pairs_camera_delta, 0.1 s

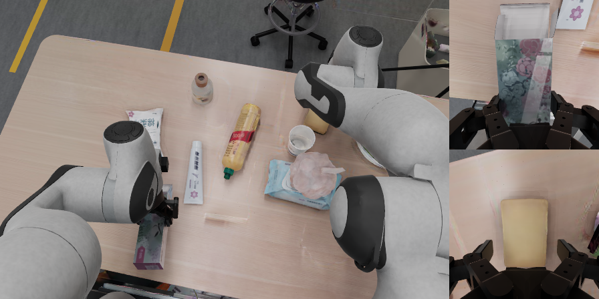R 292 -124 1056, -1 35 94, 91 39 -14, 85. L -172 176 886, 2 64 77, 100 -1 -1, 58. Camera 1010, 0 -34 -94

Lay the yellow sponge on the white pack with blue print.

R: position x=+1 y=-5 z=+6 rotation rx=+0.1 ry=+0.4 rz=-0.2 grip=+1 | L: position x=-48 y=-14 z=+2 rotation rx=+4.0 ry=-0.2 rz=+2.1 grip=-1
